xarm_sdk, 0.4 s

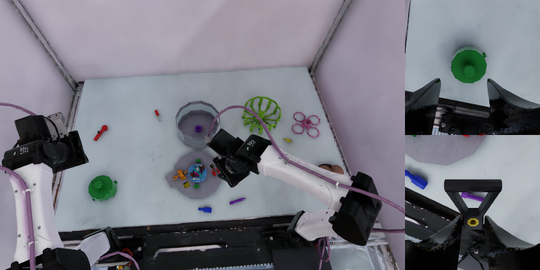R 180 -102 132, 21 15 -97, 53 -85 -2, 24. L 247 390 212, 49 12 -86, 25 -97 1, 55. Camera -91 5 923, 49 -2 -87, -7 -100 -1
right.set_servo_cartesian([179.7, -102.4, 132.2, -178.8, -14.9, 31.4])
right.set_gripper_position(240)
left.set_servo_cartesian([246.8, 389.6, 212.0, 179.1, -30.4, 15.1])
left.set_gripper_position(554)

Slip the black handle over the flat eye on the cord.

right.set_servo_cartesian([184.4, -67.6, 134.2, -178.9, -15.6, 43.0])
right.set_gripper_position(116)
left.set_servo_cartesian([247.1, 389.7, 211.6, 179.1, -30.3, 15.1])
left.set_gripper_position(563)
